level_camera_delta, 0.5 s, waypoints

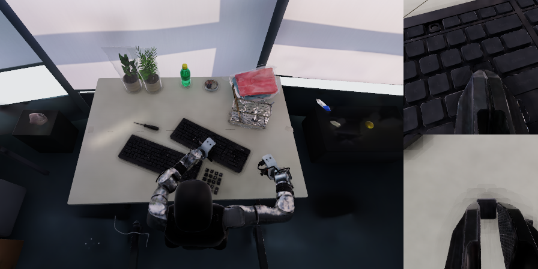R 327 1089 365, -24 87 43, 89 2 46, 14. L 73 1107 500, 59 58 56, 68 2 -73, 0. Camera 1129, 1 89 46, 100 -1 0

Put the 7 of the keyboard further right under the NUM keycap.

R555500475505525500486 L487525490492498506500
